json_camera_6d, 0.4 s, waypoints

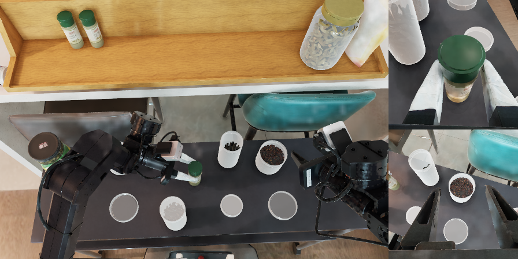R 238 45 691, -30 -41 86, 93 -34 16, 52. L 3 112 873, 92 33 21, -20 87 -46, 37. Camera 776, -1 -45 -89
{"right": {"position": [0.238, 0.045, 0.691], "rotation": [-0.221, -0.846, -0.485, 0.927, -0.336, 0.164], "gripper": 0.052}, "left": {"position": [0.003, 0.112, 0.873], "rotation": [0.330, -0.380, -0.864, -0.203, 0.865, -0.458], "gripper": 0.037}}

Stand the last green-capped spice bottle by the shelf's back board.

{"right": {"position": [0.237, 0.045, 0.691], "rotation": [-0.221, -0.847, -0.484, 0.928, -0.335, 0.164], "gripper": 0.052}, "left": {"position": [-0.072, 0.005, 0.797], "rotation": [0.407, -0.539, -0.737, 0.124, 0.833, -0.540], "gripper": 0.000}}
